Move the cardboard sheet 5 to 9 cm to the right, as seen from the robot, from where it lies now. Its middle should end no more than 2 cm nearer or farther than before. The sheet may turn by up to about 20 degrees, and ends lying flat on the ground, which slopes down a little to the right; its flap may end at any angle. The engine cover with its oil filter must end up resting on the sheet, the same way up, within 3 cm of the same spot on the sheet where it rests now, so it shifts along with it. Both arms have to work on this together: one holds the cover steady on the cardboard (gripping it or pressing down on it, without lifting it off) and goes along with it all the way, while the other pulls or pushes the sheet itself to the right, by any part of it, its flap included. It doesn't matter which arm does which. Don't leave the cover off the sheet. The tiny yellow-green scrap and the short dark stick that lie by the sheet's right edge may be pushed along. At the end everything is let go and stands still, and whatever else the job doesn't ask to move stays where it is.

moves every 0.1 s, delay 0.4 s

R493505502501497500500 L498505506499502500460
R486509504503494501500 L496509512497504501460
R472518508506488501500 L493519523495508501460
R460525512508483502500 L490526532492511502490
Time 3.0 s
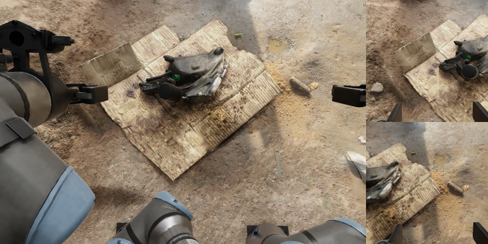C574 R583610301499586552600500501087 L443612301500588548600501498088

R444535517511476503500 L485536545489516502461
R432543520513471504500 L482545555487519503478
R423550522515467504500 L480552563485522503493
R417554523517465504500 L479557567484524503495
R415556524517464504500 L479560570484525503500
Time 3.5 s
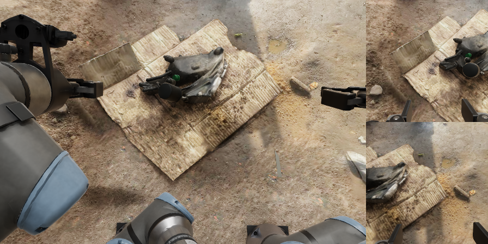C574 R576615304493583555599501512087 L441617307502590543600502491050

R414558524517463504500 L479561570484525504500
R414559523517463504500 L479563570484525504500
R415560523518462505500 L479563570484525504500
R416561523518462505500 L480564570483525504500
R417561523518462505500 L480565569483525503500
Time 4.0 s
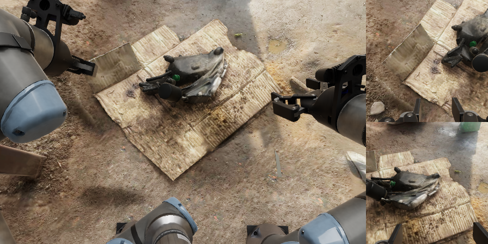C574 R552630311469573561589500545087 L435634326508596527595501468043

R418562522518462504500 L481567568483526503500
R420564522518463504500 L482568567483526503500
R422566523518463504500 L484570565483526503500
R424568524518463505500 L485571564483525503500
R433565523516466505500 L488568557484523503500
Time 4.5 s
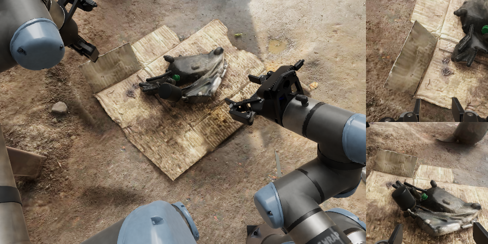C574 R526648318442560555565493576087 L428652347509599507583496445043

R441562521515469504500 L491563550486521503500
R455554518512474503500 L494553539488517502500
R466546515510479503500 L497544530490514502500
R479532510507486502500 L499531520493510501500
R488520506504491501500 L500519512496506501500
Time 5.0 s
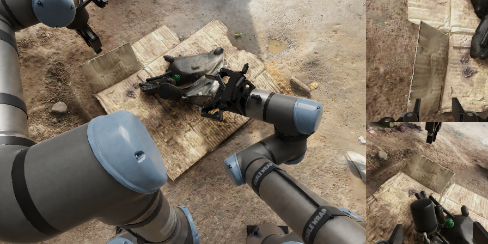C574 R503667325421548539533480592087 L423673365506599488567487427043

R494511504502495501500 L500511507498504501500
R497505502 L500505503
R499503501 L500502502
hold
hold
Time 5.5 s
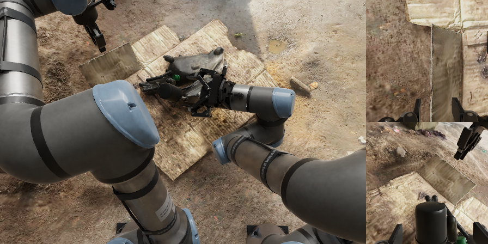C574 R495678329414543528517473595087 L422683372503598480558482421043

hold
hold
hold
hold
R498501501 L500506498
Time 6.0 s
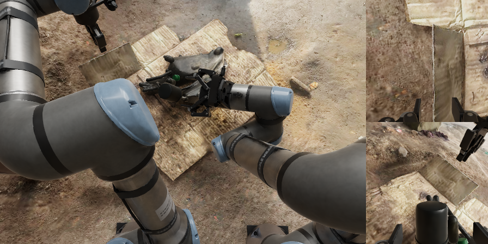C574 R494679329414543527516473595087 L422684373502598479557482420043

R495503501 L500511496
R491507503 L501522493
R486511503500501500500 L501531489
R482514504 L502538487
R480515504 L502541485
R479515505 L506533481
R478515505 L510524478
R478514506 L514506476
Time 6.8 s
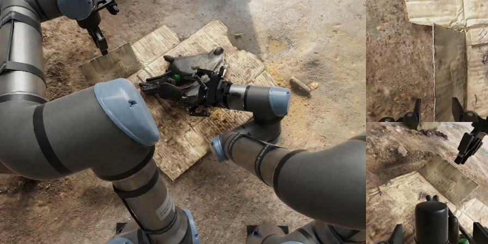C574 R492680330414543528517473595087 L422690372502598479557482420043

R477514506 L517490475
R477513507 L520479473
R477513507 L522473471
R480511506 L521475473
R482510505 L519478476
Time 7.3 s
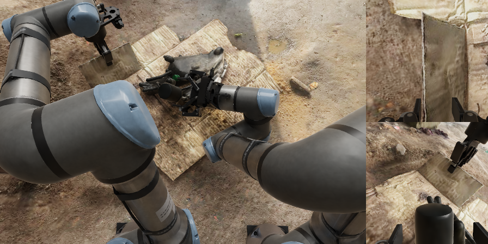C574 R486685331414543528517473595087 L425697366502598479557482420043

R487507504 L514485482
R491505502 L509490488
R495503501 L505494493
R497501500 L503497496
L502498497
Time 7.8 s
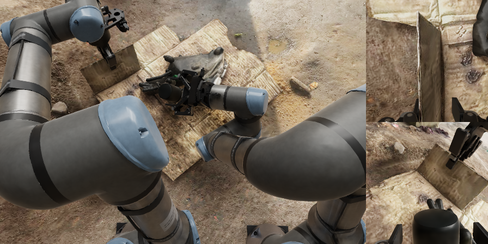C574 R480688333414543528517473595087 L431690359502598480557482420043

L501499498
L501499498
hold
hold
hold
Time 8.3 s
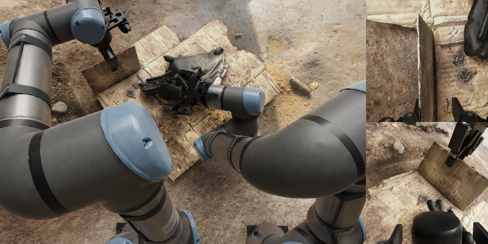C574 R479689333414543528517473595087 L432689357502598480557482420043

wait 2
R501500500500500499460 L500500501500499499460
R501500500500500499460 L500500501500499499460
R501500500501500500460 L500500501500499500460
hold
R501500500501500500460 L500501501500500500465
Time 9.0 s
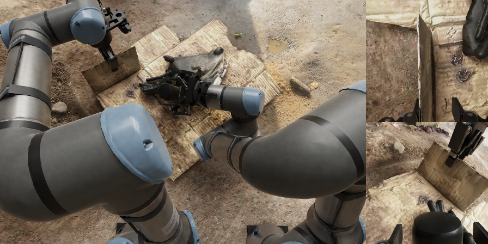C574 R479689333414543528517473595087 L432689357502598479557482420043

R501500500500500500460 L500501500500500500481
R501500501500500500460
R501500501500500500460
R502500501500500500460 L502500500
R504499501 L503498500
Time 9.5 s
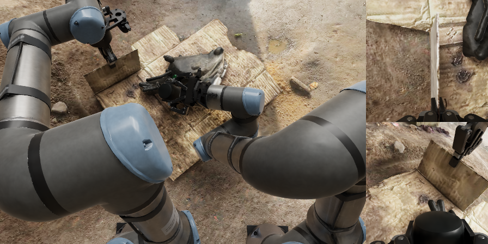C574 R479689333414543528517473595059 L432689357503598480558482420004

R506499501 L506498500
R509500501 L509499500
R511500501 L511499500
R512500501 L513499500
R511500500 L512499499
R512500500 L513499499
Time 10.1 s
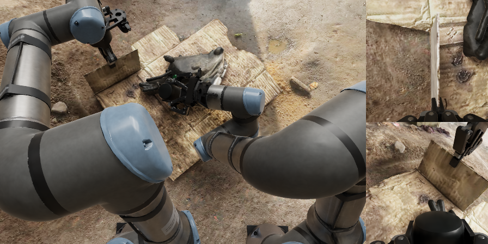C574 R480689333414543528517473595059 L433689357502598480558482420003

R512501500 L513499499
R512500500 L513499500
R511500500 L513499500
R511500500 L513499500
R511500500 L513499500
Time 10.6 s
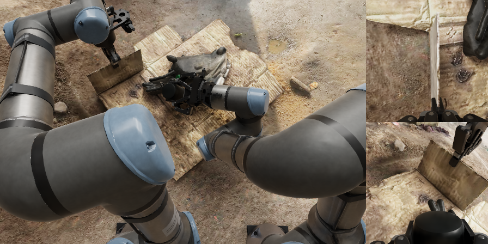C574 R483689333414543528517472595059 L436689357502598479558482420003

R511500500 L513499500
R512500500 L513499500
R512500499 L513499500
R512500499 L513499500
R511500499 L513499500
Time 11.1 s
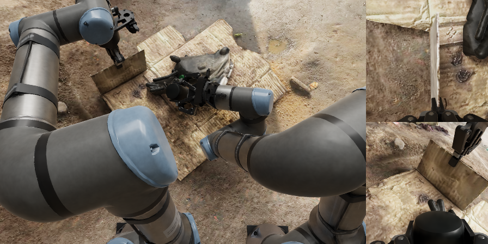C574 R486689333414543528517472595059 L439689357502598479558482420003

R511500500 L513498500
R511500500 L513498500
R511500500 L513498500
R511500500 L513498500
R511500500 L513498500
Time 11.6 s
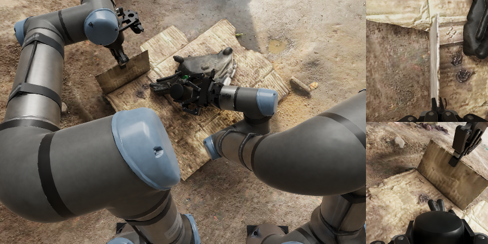C574 R490690333414543528517472595059 L442690357503598479558482420003

R511500500 L513498500
R510499500 L511498500
R509499500 L510498501
R507499500 L508498501
R505499500 L505497501
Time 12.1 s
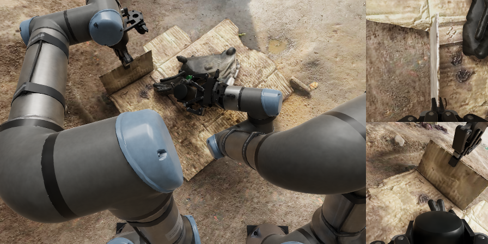C574 R493690333414543528517472595059 L446690357503598479558481420003

R503499500 L504497501
L502497500
L502497500
L502497500
L501497500
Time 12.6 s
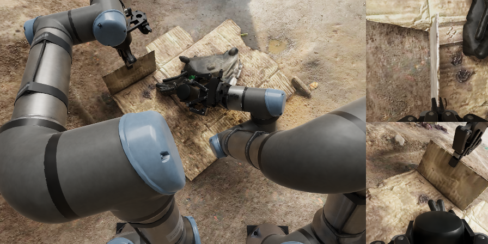C574 R495690333414543528517472595059 L448690357503598479558481420003

L501498500
L501498500
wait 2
R500500500500500500529 L501498501500500500540
R500500500500500500529 L501498501500500500540
R501499500500500500529 L501498501500500500540
R501499499500500500529 L500497501500500500540
R505497498500500500525 L499494501500500500540
R508496497500500500510 L499491501500500500540
R520489493 L499478501500500500540
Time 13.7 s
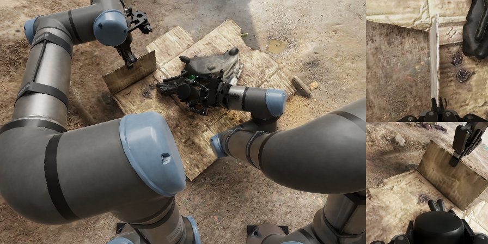C574 R495690333414543528517473595063 L448690357503598480558482420010

R531483490 L499466501500500500540
R544474488 L499452498500500500540
R554466486 L498441494500500500531
R558461486 L499435489500500500516
R560458486 L499433484500500500506
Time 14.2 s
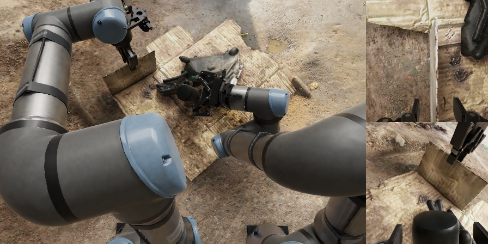C574 R498688332414543528517472595088 L448686357503598480558482420057

R552461489 L499441483
R544466491 L499450484
R530476494 L499466488
R519485496 L498479492
R510492497 L498489495
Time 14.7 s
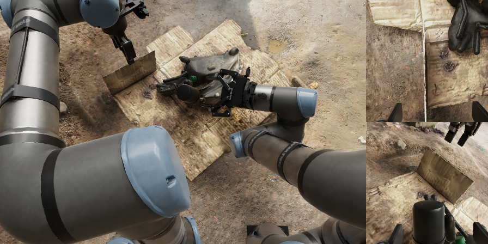C574 R513679329414543528517472595088 L448670355503598480558482420088

R505497498 L498495497
L499498499
hold
R498502500
R498502501
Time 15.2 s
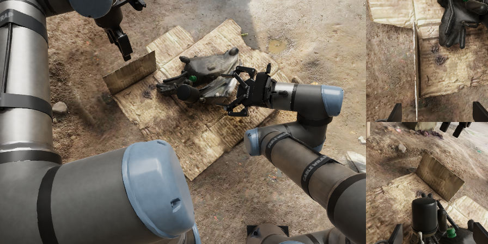C574 R522671327414543528517472595088 L448660352503598480558482420088

R498502501
R498502501
R498501501
hold
hold
hold
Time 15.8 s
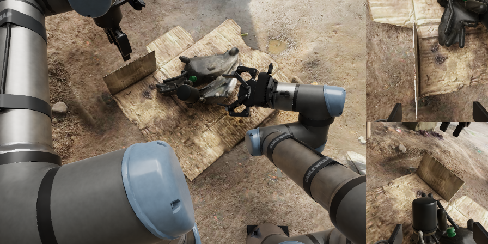C574 R523671327414543528517472595088 L448659352503598480558482420088

hold
hold
hold
hold
hold
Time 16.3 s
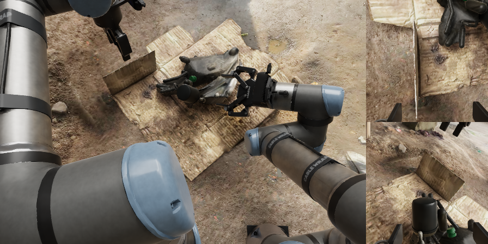C574 R522671327414543528517472595088 L448659352503598480558482420088

hold
hold
hold
hold
hold
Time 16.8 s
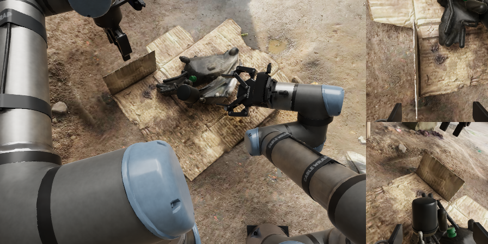C574 R522671327414543528517473595088 L448660352503598480558482420088

hold
hold
hold
hold
hold
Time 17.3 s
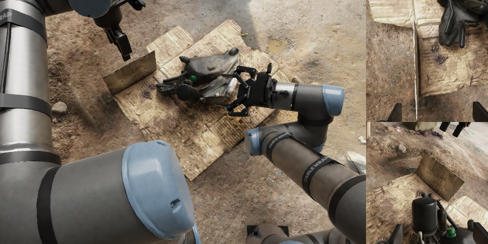C574 R522671327414543528517472595088 L448660352503598480558482420088

done
